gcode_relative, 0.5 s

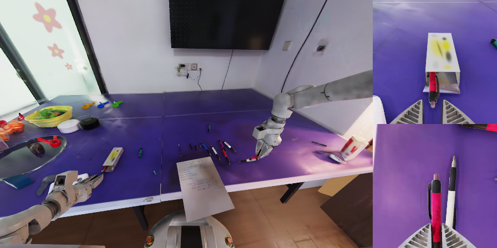R 397 -393 65, -1 4 -100, 97 24 0, 9. L 283 472 24, 85 3 -53, 4 -100 0, 21. Base. Camera -112 27 610, 84 0 -55, 0 -100 1

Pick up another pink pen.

T1 G91 G1 X0.0 Y0.0 Z0.0 A0.0 B0.0 C0.0 S0.0
T2 G91 G1 X-10.6 Y-0.4 Z5.3 A11.0 B0.6 C-6.5 S0.0
